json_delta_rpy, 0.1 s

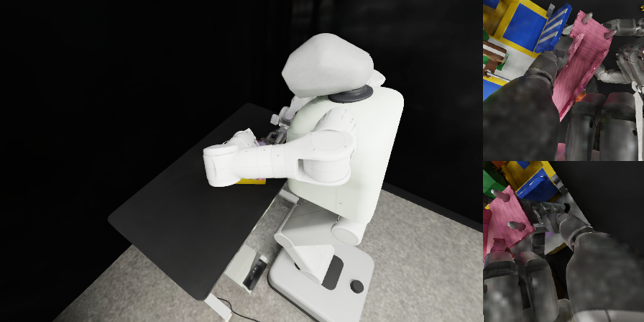R 351 -148 103, 80 35 -48, 50 -83 24, 6, tips -39 -89 191, -40 -102 193, -24 -79 96, -4 -83 91, 16 -88 80. L 334 -86 132, 43 -75 -51, -90 -38 -21, 37, tips -46 72 198, -46 119 198, -25 76 100, -5 79 94, 14 83 85. Camera -22 656 935, 36 -57 -74, -84 -54 0

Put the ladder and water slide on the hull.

{"right": {"grip": 0.28, "thumb": {"thumb_x": -1.0, "thumb_y": 1.4, "thumb_z": 0.9}, "index": {"index_x": -0.4, "index_y": -1.4, "index_z": 0.7}}, "left": {"rotation": {"roll": 0.1, "pitch": -0.3, "yaw": 0.0}, "grip": 0.57, "thumb": {"thumb_x": -0.5, "thumb_y": -0.9, "thumb_z": 0.3}}}
